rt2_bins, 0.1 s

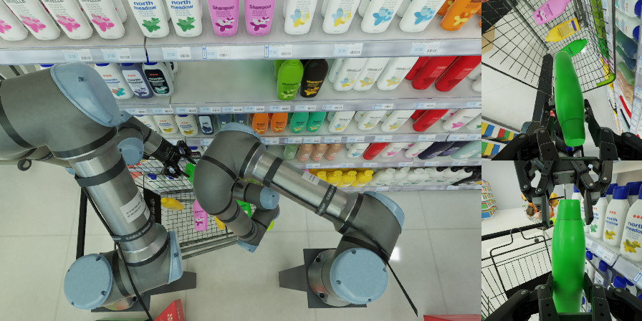R 369 120 -201, 35 87 -35, 92 -40 -6, 45. L 387 150 -120, -25 -60 -76, 91 -41 2, 53. Camera -4 -48 948, 37 1 -93, -2 -100 -1

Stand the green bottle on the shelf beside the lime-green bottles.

0 128 128 128 128 128 128 240 129 131 132 128 128 128 100
